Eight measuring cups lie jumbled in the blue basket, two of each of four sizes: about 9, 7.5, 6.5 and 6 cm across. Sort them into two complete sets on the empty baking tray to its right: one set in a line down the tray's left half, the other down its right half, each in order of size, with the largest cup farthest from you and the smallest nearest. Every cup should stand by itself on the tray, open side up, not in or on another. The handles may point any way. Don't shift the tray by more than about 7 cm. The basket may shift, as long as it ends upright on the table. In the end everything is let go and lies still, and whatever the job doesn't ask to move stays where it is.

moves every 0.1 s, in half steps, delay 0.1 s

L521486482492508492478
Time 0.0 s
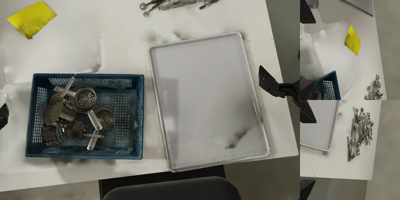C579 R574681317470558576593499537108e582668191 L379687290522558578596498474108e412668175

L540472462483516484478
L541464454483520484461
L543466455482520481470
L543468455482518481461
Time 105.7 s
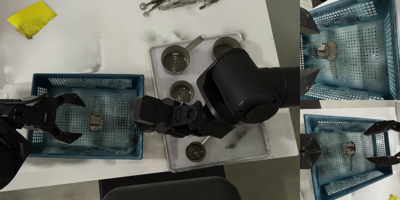C579 R482684272443582504515505599000e597629276 L443690273538592501508496600073e368613209

hold
hold
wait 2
L514528501501500502500
L526554502
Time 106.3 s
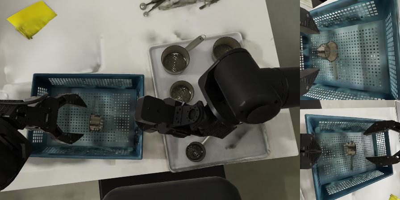C579 R483684272443582504515505599000e598628276 L443692273538593501507495600073e368614210

L537562492498500501500
L528564494
L530566495
L516546493
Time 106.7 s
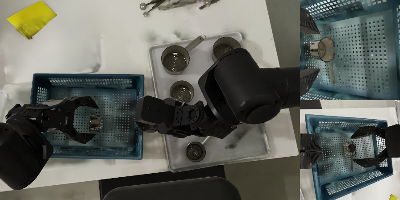C579 R483684272443582504515505599000e598629276 L449704274537593502507495600073e370622217

L512534494
L512534503
L511524498500500500460
L503508497500500500460e502494511
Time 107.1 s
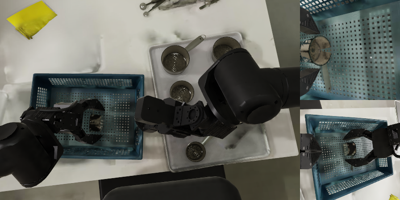C579 R483684272443582504515505599000e598629276 L452711273537593502507495600069e372627219

L500500500500500500460e500490510
L500498502500500502460
L499498504500500500460
L501498502500500500460
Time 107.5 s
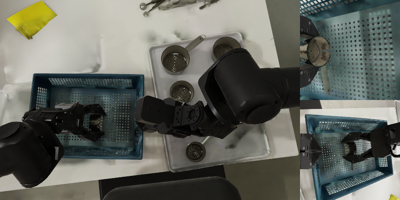C579 R483684272443582504515505599000e598629276 L452712273536593502507496600052e372626221

L500478502
L501456502
L501424506
L498404508
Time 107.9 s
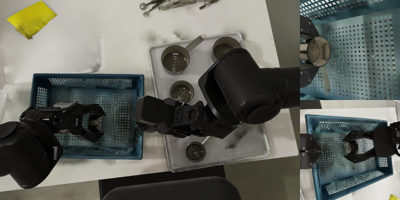C579 R483684272443582504515505599000e598629276 L453708272536593501507497600052e372625221

L501394513
L501394513
L499436512
L499476512
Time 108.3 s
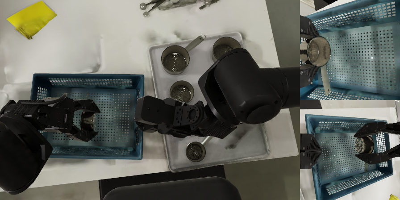C579 R483684272443582504515505599000e598628276 L452688272536593500507497600052e371619222

L500496502
hold
L500496502
L500498502
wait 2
R512484519487502495514 L517496506505516503490
R526470539476504490508 L535492510513530507490
R528458566476508488509 L546490504513536505490
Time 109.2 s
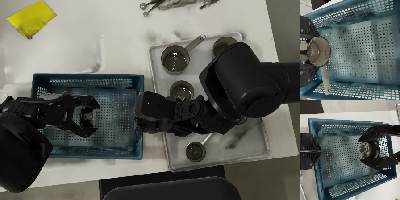C579 R484684271445583499514510599001e598627276 L453686274535594502511494599052e371618223

R527460562474508488500 L544492504513536507490
R525460559474506490508 L543492508513536507490
R525460559474506490506 L546490504513536507490e515472549
R525460559472506489510 L541490509513534507490e517462549
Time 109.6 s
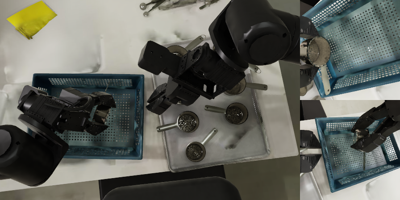C579 R491676283453586481520531593012e595617281 L464684275531595503539484591052e375619232

R524460557472506489507 L536488514514536509490
R524462555472508487510e463440526 L538490513514534509490
R525462553472506487507e457440525 L541492509515534507490
R530462558475506486510 L540490511515536507490
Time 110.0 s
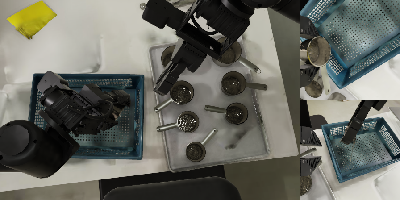C579 R497668293459584464526549583023e588608286 L472681277527596506562478576052e379612242

R526460555474506488507 L536490514514534509490
R530462556475506486506 L537490517515534507490
R532464557475506486500 L538490515515534507490
R532464557473506485500e425426505 L536488514514534509490e540428538
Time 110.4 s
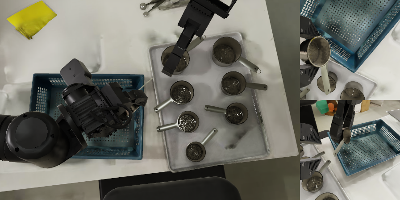C579 R502661301463578450532561572030e579595290 L480680279524597509578475557052e384603250

R534462559471506485500e409428502 L538488515516536510490e545426535
R537470554472506481500e399450501 L537488519517534508490
R539480546472506479500e385466498 L536490514515534507490
R517516506483504484500 L534490514513530507490e553428520
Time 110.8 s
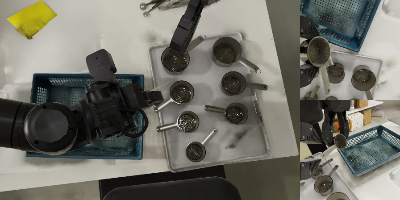C579 R506653310467566432539575554032e563584291 L489677282522597513592475529052e394589258

R504542481497502487500 L527490515513526507490e550432514
R488536462495500497500 L519492515511522507490
R491520475 L510496509505512505490
R492516482 L509498506505508503490e531460501
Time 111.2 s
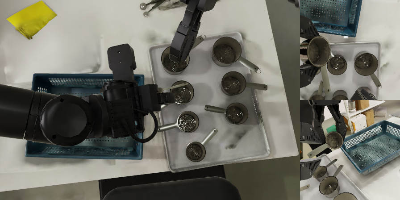C579 R507659306470564429545575549032e556584291 L495676283521596517597477511052e402578260

R490518481 L513496505505510503490e537448498
R489518477e500496498 L506494508505510503490
R492514482e499492498 L506496508505508503490
R498512489 L507498504503506503490e532460495
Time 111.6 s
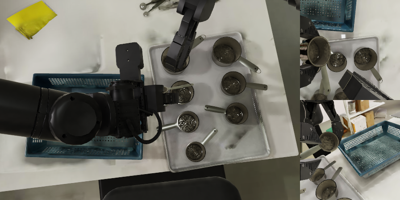C579 R505663302470563429544576548032e557585291 L497675284520596519598479504052e408571260

R498508491 L507498504502506500490e539450491
R496506491 L500496508503504503490
R496508493 L499498506503504503490
R496508493 L503500503e531466491
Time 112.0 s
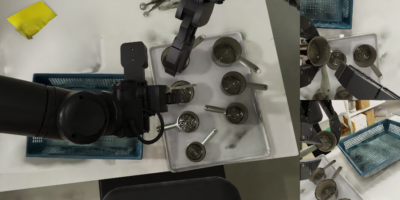C579 R504665300470564429545575549032e558585291 L499675285520596519598479500052e413565259

R498508491 L503500503502504500490e540458487
R497506493e495490497 L498496508503504503490
R499502498e493488496 L497498505
R503502503 Le511490496
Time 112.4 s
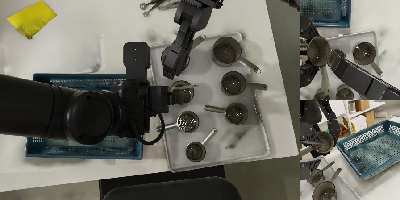C579 R503666299470563429544576548032e558585291 L499674285521596520598480497052e418560258

Le511492498
hold
hold
hold
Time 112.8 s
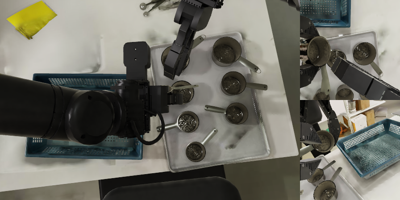C579 R504666299470564429545575549032e558584291 L499674285521596520598480497052e418559257

R493512486500502500500
R487522475
R488520471500502500500
R489516477
R492512482498502500500
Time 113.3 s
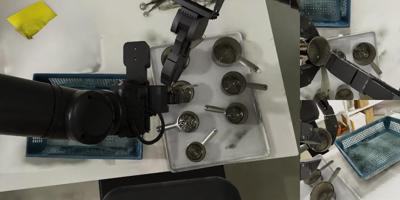C579 R502670295470565430546574549032e559585291 L499674285521596520598480497052e418559257

R495508487
R496508491e497490497
R496508491e497488497
R500510492
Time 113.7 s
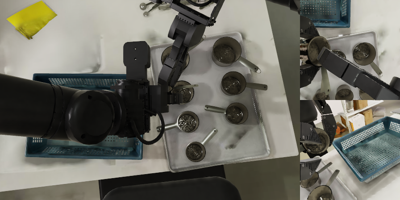C579 R500672292469564430546575548032e559585291 L499674285520596520598480497052e418559257

R500508492
R496508491
R497506493
R499504496500500500468
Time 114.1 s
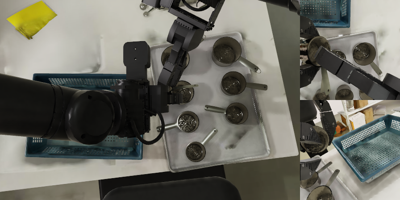C579 R500673290470564430546574548032e559585291 L499674285520596520598480497052e419559257

R500502500500502500468
R500500500500502502478
R501502502502500500492
R501502502500500500492
